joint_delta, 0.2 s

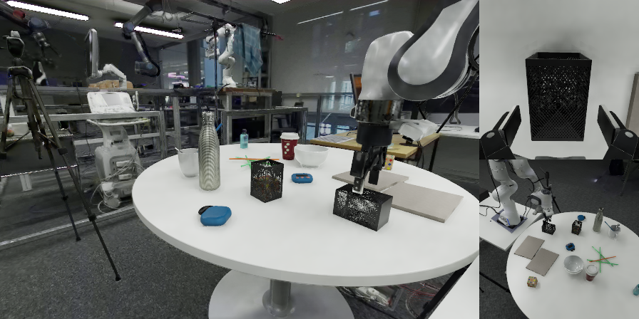R joints 5 -3 8 -162 3 160 2, 363 77 81, 1 0 -100, 15 -99 0, 87. Camera 71 625 300, 82 -51 -26, -53 -85 1

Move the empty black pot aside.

R497545500510485530517500
